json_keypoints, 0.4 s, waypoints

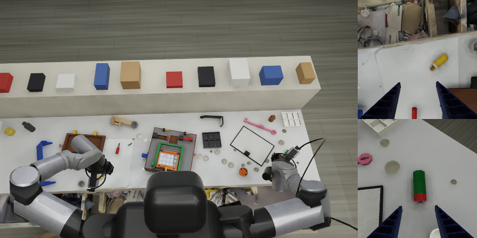R 337 -615 56, 50 -50 -71, -71 -71 0, 49. L 281 327 114, -18 2 -98, 12 99 0, 55. Camera -1 -26 1341, 42 -2 -91, -4 -100 1
{"right": {"points": [276.9, -554.9, 140.7, 361.3, -590.0, 55.7, 312.4, -639.1, 55.5]}, "left": {"points": [302.4, 325.3, 231.9, 285.8, 364.7, 113.7, 276.9, 289.9, 113.9]}}

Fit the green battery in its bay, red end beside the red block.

{"right": {"points": [276.7, -554.9, 140.6, 361.2, -590.1, 55.7, 312.3, -639.0, 55.5]}, "left": {"points": [306.6, 460.7, 213.8, 278.4, 500.3, 97.6, 273.8, 424.4, 97.8]}}
